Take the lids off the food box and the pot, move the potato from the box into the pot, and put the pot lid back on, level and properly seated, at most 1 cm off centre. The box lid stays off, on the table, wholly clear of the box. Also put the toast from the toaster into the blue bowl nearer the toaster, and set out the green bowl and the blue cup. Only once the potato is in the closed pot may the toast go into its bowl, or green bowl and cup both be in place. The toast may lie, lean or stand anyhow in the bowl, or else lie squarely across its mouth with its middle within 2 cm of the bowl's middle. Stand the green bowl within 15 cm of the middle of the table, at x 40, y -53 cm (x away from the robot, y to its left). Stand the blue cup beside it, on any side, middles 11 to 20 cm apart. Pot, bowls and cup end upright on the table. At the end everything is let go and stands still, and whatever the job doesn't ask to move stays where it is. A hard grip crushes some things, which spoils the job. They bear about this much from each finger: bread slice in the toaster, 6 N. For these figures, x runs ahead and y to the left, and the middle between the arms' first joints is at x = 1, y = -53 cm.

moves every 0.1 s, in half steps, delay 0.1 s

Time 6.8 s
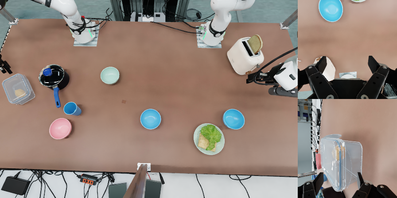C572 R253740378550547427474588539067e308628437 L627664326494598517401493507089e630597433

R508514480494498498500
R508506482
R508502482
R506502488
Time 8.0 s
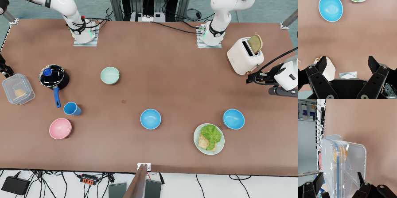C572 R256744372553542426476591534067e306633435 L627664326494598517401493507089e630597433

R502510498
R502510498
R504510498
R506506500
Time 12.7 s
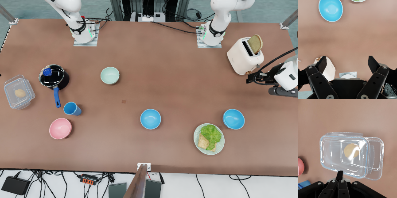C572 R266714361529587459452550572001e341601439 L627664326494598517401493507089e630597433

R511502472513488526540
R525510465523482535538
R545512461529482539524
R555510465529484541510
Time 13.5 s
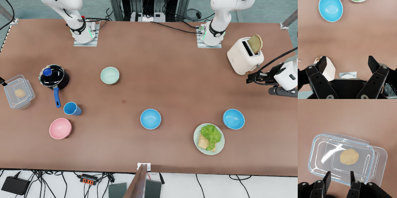C572 R273719351501598483429513569040e350600436 L627664326494598517401493507089e630597433

R542506485525486541500
R540508485525486541500
R538508483527486541500
R536510483527486541500
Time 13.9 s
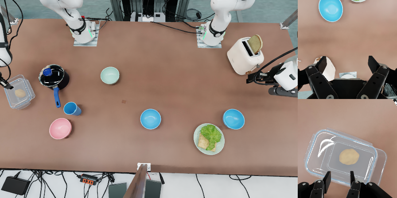C572 R281721347481598495423488562040e356600434 L627664326494598517401493507088e630597433

R530514479527486543500
R525518477529486543500
R521520477531488545500
R517518476531488547500
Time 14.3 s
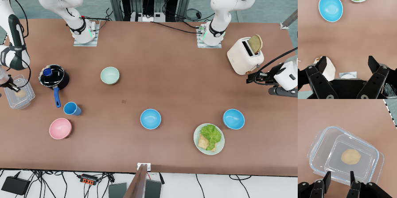C572 R289723343462592504422465552040e362602431 L627664326494598517401493507088e630597433

R513512468531488549500
R511508464529488551500
R509506460529488553500
R509504458529488553500
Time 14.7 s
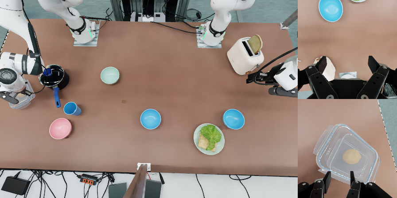C572 R296727340444582513427444538040e371606423 L627664326494598517401493507088e630597433

R509504458529486555500
R509506456529486555500
R509508454527484555500
R495526458525486553500
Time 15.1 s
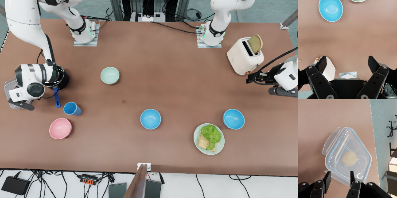C572 R302731336427565518438425522040e381615415 L627664326494598517401493507088e630597433

R481536462519488548500
R471532471513492538500
R458524481507496528500
R452510487502498520500
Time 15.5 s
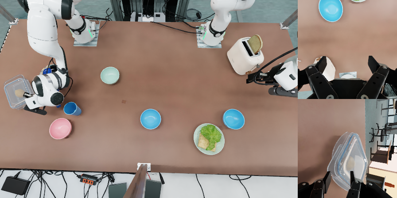C572 R303738332415550519451413510040e389626408 L627664326494598517401493507088e630597433

R450498491500500514500
R452492491498502510500
R454492491496500508500
R458494489496500508500
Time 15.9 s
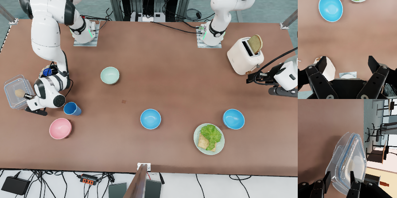C572 R299741333414546520454411508040e389631405 L627664326494598517401493507088e630597433

R462496489498498508500
R464498491498498508500
R464500491498498508500
R468498491498498508500
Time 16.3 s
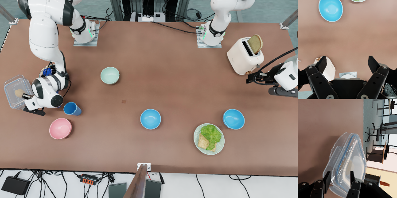C572 R296741333414546520454411508040e388631404 L627664326494598517401493507088e630597433

R472494489498498508500
R476492489496498508500
R478490487496498508500
R480490486496498508500
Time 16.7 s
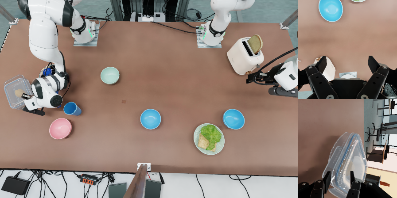C572 R295742334414547520454411508040e387632404 L627664326494598517401493507088e630597433

R480490488498498508500
R482492490498500508500
R488496492
R492498494
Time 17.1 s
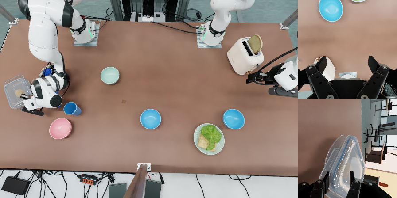C572 R293741332413544519456410509040e387632403 L627664326494598517401493507088e630597433

hold
hold
R502496502
R502496504
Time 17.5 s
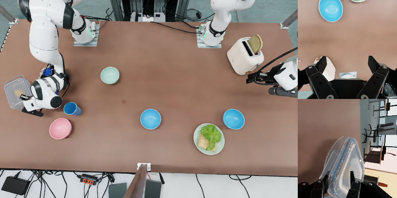C572 R292741331412543519458410509040e387634402 L627664326494598517401493507088e630597433

R502496504
R502498504
R504498504
R504498502
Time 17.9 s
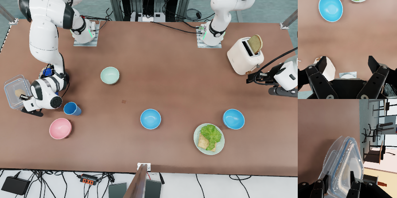C572 R292741332412543519458410509040e387634402 L627664326494598517401493507088e630597433

R504498502
R504500502
R504500506
R506500510
R506500510500500498460
R506500510500500498460
R506500510500500498462
R506500510500500498478
